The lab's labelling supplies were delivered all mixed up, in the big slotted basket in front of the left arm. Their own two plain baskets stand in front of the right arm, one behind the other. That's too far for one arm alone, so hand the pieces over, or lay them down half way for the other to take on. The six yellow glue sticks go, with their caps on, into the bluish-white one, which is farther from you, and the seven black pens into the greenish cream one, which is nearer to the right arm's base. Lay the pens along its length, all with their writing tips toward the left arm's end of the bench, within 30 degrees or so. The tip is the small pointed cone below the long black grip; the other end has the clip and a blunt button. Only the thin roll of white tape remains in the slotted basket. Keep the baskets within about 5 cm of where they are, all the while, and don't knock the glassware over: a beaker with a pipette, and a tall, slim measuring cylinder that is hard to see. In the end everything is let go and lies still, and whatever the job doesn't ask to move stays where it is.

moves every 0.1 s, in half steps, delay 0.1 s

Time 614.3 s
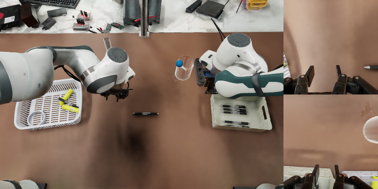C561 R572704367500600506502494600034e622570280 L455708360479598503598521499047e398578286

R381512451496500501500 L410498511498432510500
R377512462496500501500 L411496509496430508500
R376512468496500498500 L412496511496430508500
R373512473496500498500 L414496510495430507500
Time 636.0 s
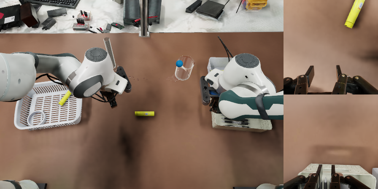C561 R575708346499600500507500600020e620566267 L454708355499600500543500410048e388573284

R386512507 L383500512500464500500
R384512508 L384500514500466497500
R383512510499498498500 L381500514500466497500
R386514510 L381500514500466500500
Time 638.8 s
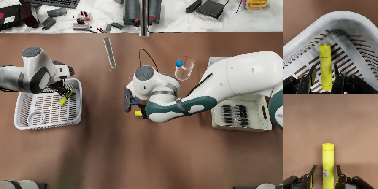C561 R498728348500600499501501600041e591601304 L389727375499600499589500455039e375576296

R497524503 L501522502
R498516504 L500516503
R498506504 L501506502
hold
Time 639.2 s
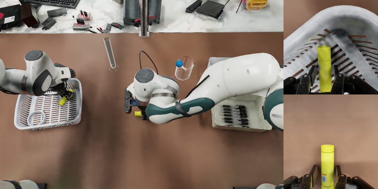C561 R498732349500600499501501600041e590603305 L389731375499600500589500455039e376578299

hold
hold
hold
hold
hold
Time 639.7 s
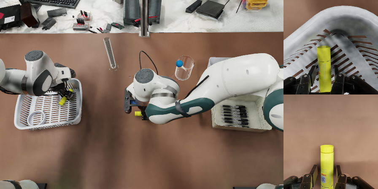C561 R498732349500600500501500600041e589603305 L389731375500600500589500455039e376578299

hold
hold
R500500500500500500460 L500500500500498500460
R500500500500500500460 L499498498500498500460
R500500500500500500462 L497500500500500500463
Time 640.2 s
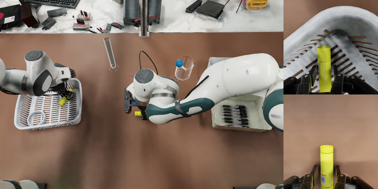C561 R498732349500600500502500600033e589603305 L389731375500600500590500456032e376578299

R500500500500500500472 L499500498500500500473
R500484500500500500477 L500482500500500500476
R500468500500500500477 L500464500500500500476
R502452499500500500477 L499442498500500500476
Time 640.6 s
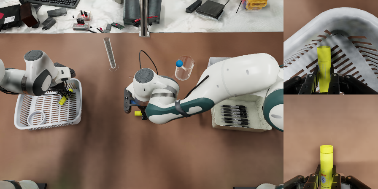C561 R498730349500600500502500600024e590602305 L389730375500600500590500455023e375577297

R503450495 L499434496
R505442496 L499420496
R505430496 L499408496
R503432497 L497418497
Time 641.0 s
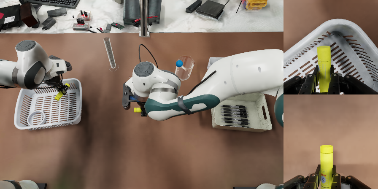C561 R497719349500600501502499600024e592597302 L389715375500600501589500455023e373572288

R503448495 L497436497
R503480495 L499474498
R503496497 L497494500
L497504500
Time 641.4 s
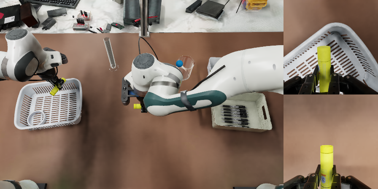C561 R498710349500600501502499600024e594592299 L389704375500600500589500455023e370568280

hold
hold
hold
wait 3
R529480507 L528500492500502500490
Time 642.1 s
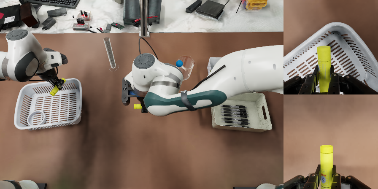C561 R498711349500600500502500600024e595592299 L389704375500600500589500455023e371568280

R560462515 L555500485500506500490
R605458522 L593502477500518500490
R623472516 L602504475500526500490
R632490512498502501490 L606506474500532500490
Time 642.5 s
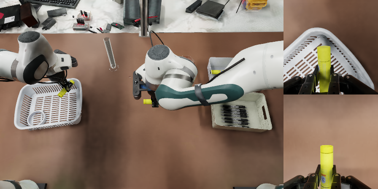C561 R513704353500600500502500600024e603584295 L403704371500600500585500447023e373568280

R630492511 L606506477500534500490
R627490511 L606506477500534500490
R627492514 L606504477500534500490
R626492525 L607506475497534500490
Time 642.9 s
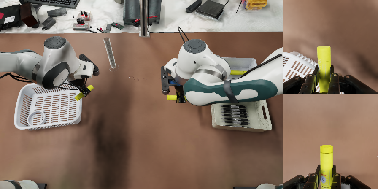C561 R542702356500600500503500600024e615574287 L426705366500600501568501427023e379569281

R623492538 L608504477497534500490
R614492555 L607506478500534500490
R609492565500502500490 L606504477500536500490
R600492578 L607506475500536500490
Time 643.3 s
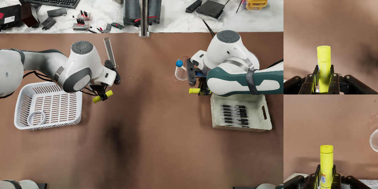C561 R568700366500600500503500600024e622571281 L449706360500600500546500411023e386573285

R595492585 L608504477500534500490
R591494590 L608506477500534500490
R593496592 L607504475498534501490
R591512590 L605516479498534501490
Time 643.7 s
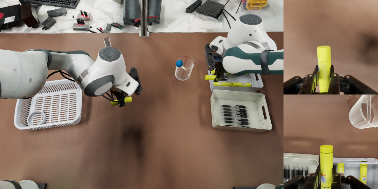C561 R589699384499600500504500600024e629574288 L473707354500600501520501402023e394578289

R587530589 L605526479498534501490
R566574570500502500490 L590558482499522498490
R547604552 L574576485499510498490
R518610524 L542582494
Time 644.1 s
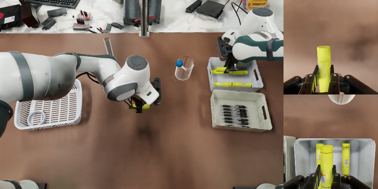C561 R606709400499600500505500600024e635583300 L493715349500600500500500400023e405588295

R506594513 L526574499
R500558506 L510548502
R501538504 L507532502
R503524503 L504518502
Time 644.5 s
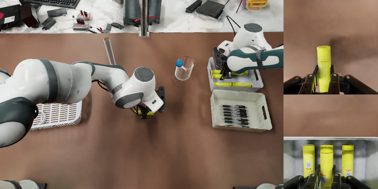C561 R608727402499600500505500600024e637592309 L497729349500600499499499400023e411597300

R503520503 L501514502
R501510504 L501508502
R501504504
hold
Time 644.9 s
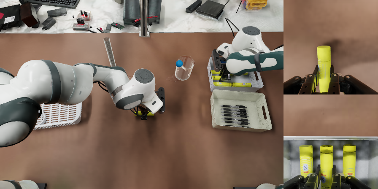C561 R608730402499600500505500600024e637594311 L497732349500600500499500400023e412598300

hold
hold
hold
hold
hold
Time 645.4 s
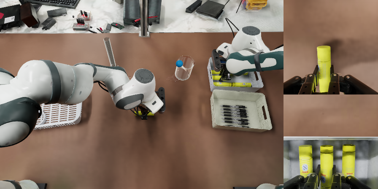C561 R608730402499600500505500600024e637594311 L497732349500600500499500400023e412598300

hold
hold
R500500500500500500514 L502500499500500500524
R500498500500500500510 L502500499500500500524
R500470500500500500510 L499472498500500500524
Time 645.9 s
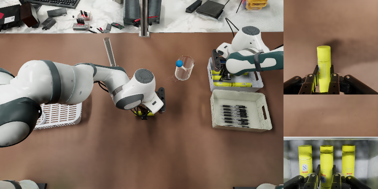C561 R608730402499600500505500600027e636594310 L498732349500600500499500400024e411597300

R500442500 L496446501500500500524
R499400496 L473408499498500501514
R499382493 L456394498498502501505
R485374479 L420408502
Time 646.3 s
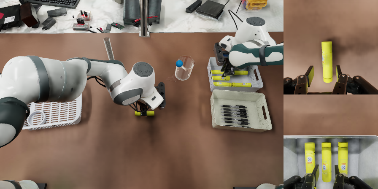C561 R608716403500600501505499600034e636588305 L495718350500600501499501400048e407591296

R470378468 L396430501
R439414436498498501500 L376462502
R419446416 L375476503
R406490404500498500500 L374486502
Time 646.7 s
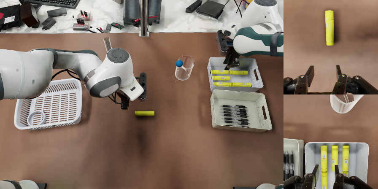C561 R599693394500600500504500600034e632576291 L473705352499600500499500400047e393577288

R406506407 L375486503
R407516408 L373484505
R407514411 L373484505
R399512417 L373486505
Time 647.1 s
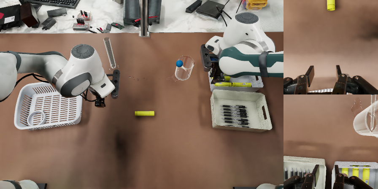C561 R578694374500600500503500600034e625571281 L446702354499600500499500400047e381569278

R394512424501498502500 L375486506
R388514438 L373486507
R385514447 L373484507
R377516462 L373484505
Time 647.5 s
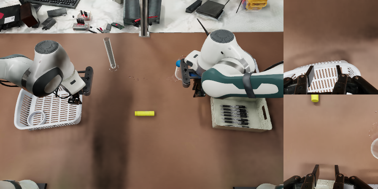C561 R554696359499600500502500600034e619570279 L418698356499600500499500400047e373565268

R375516472 L375486503
R375516479499498498500 L373486505
R373518479 L373486507
R382538481 L377484506
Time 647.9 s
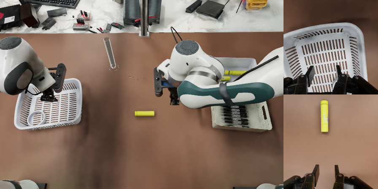C561 R527700352499600500501500600034e611577288 L390695358500600500499500400047e368563261

R392558483 L379486505
R434572493 L399488504
R467572501 L422492503
R497536505 L466494500
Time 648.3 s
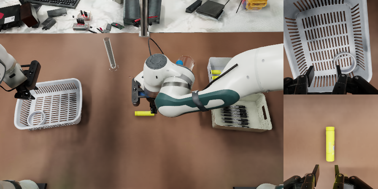C561 R508712348500600500501500600034e600588298 L367693360500600500499500400047e364563258

R498508501 L493498498
R499490498 L505500496
R500496497
hold
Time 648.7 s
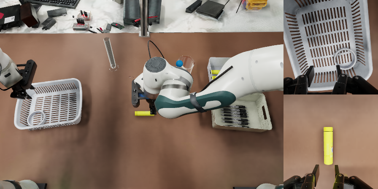C561 R508715349500600500501500600034e599590299 L364692360500600500499500400047e363563258

hold
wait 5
R469516500500500500507
R437532503500500500507
R441556505502500499506
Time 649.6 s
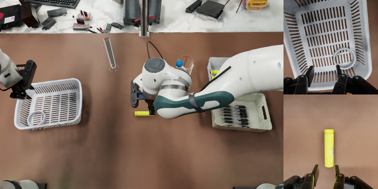C561 R504717348499600500501500600038e597592300 L364692360500600500499500400047e363563258

R471566509
R498552510
R498536507
R497522503
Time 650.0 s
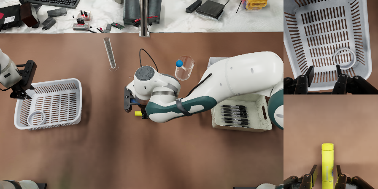C561 R498729349500600500501500600041e590601304 L364692360500600500499500400047e363563258

R497518503
R500512503
R500504503
hold
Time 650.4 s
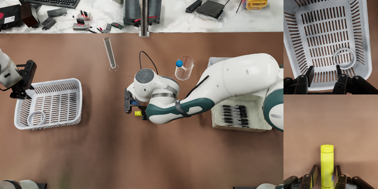C561 R498732349500600500501500600041e589603305 L364692360500600500499500400047e363563258

hold
hold
hold
R501500502500500500460
R501498502500500500460
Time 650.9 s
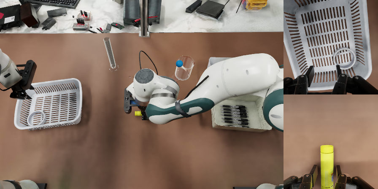C561 R498732349500600500501500600040e589603305 L364692360500600500499500400047e363563258

R500500500500500500462
R500500500500500500472
R500480500500500500477
R500460500500500500477
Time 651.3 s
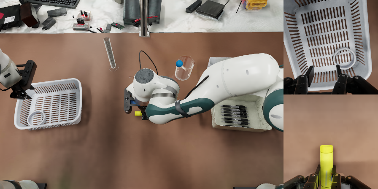C561 R498732349500600500501500600024e590602305 L364692360500600500499500400047e363563258

R500430497497500500477
R502418496
R503420497
R503428497
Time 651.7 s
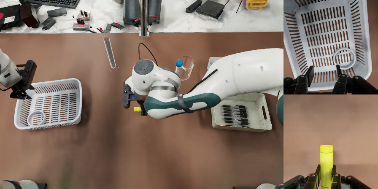C561 R498717350500600500501500600024e592596302 L364692360500600500499500400047e363563258

R502464496
R500492497
R500510497
R498504501
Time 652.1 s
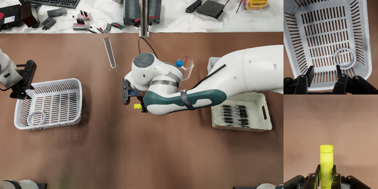C561 R498710349500600499501501600024e594592299 L364692360500600500499500400047e363563258

hold
hold
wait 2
R529482507
R557464512
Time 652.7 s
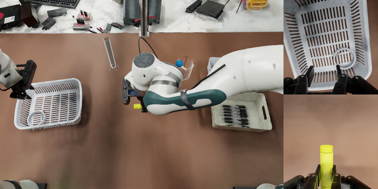C561 R499710349500600500501500600024e596591299 L364692360500600500499500400047e363563258

R601460517
R618472513
R627490511
R625492512
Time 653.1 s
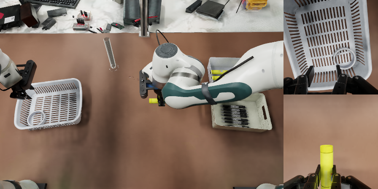C561 R520703354501600500501500600024e606582294 L364692360500600500499500400047e363563258

R622492512
R622494515501502502490
R621494523
R620494528
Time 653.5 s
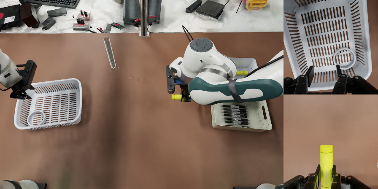C561 R547702358500600500502500600024e617573285 L364692360500600500499500400047e363563258

R616492539
R614494545
R610494554
R609494558498502501490
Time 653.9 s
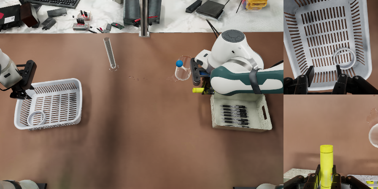C561 R573701367500600500502500600024e623570280 L364692360500600500499500400047e363563258

R608492561
R607494562
R605496563
R605496563
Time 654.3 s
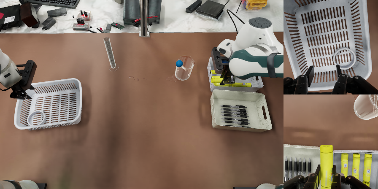C561 R597699379500600500503500600024e629571283 L364692360500600500499500400047e363563258

R608496563500502500490
R608496563
R604518562
R600540560
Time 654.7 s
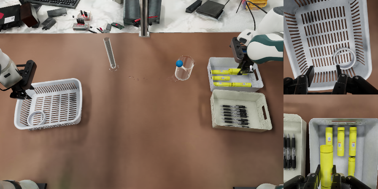C561 R621699392500600500504500600024e637575289 L364692360500600500499500400047e363563258

R573582546
R550606534
R516604516
R505586509
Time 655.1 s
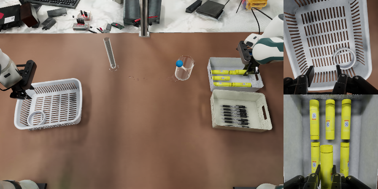C561 R635717400499600499504501600024e644585301 L364692360500600500499500400047e363563258

R500554506
R500538506
R502524506
R501518504
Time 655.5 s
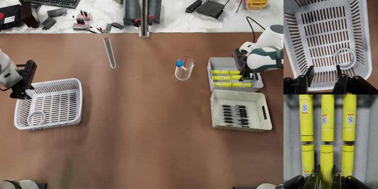C561 R635729401499600500504500600024e645592306 L364692360500600500499500400047e363563258

R500508503
hold
hold
hold
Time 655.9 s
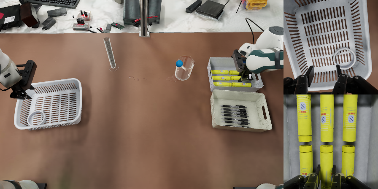C561 R635730401499600500504500600024e646593307 L364692360500600500499500400047e363563258

hold
R501500502500502500514
R501500502500500500510
R500476500500500500510
R500452500
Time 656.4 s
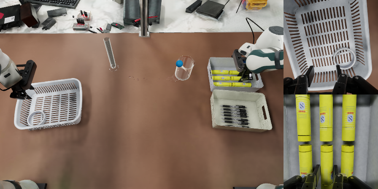C561 R635730401500600500504500600032e645592307 L364692360500600500499500400047e363563258

R499416496
R498402494
R506390495
R512386495
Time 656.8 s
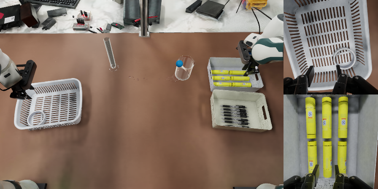C561 R636712402500600500505500600034e643584300 L364692360500600500499500400047e363563258

R522388495
R529394494
R527418495
R522438498
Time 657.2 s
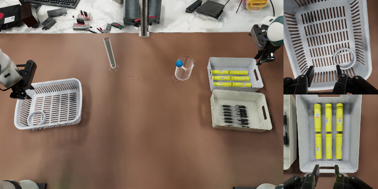C561 R641688401500600500505500600034e641577290 L364692360500600500499500400047e363563258

R507474499
R500494500
R497504500
hold
